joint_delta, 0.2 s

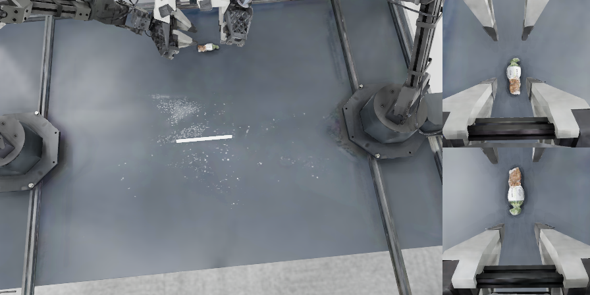R joints -44 24 10 23 39 -56, 283 -79 52, -1 39 -92, 100 0 -1, 34. L joints 44 29 17 85 -33 -53, 280 9 57, 1 -83 -56, -100 0 -2, 33. Camera -277 -25 828, 29 -2 -96, -9 -100 -1

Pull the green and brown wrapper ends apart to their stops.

R504507501502491499493 L497509499488501513494
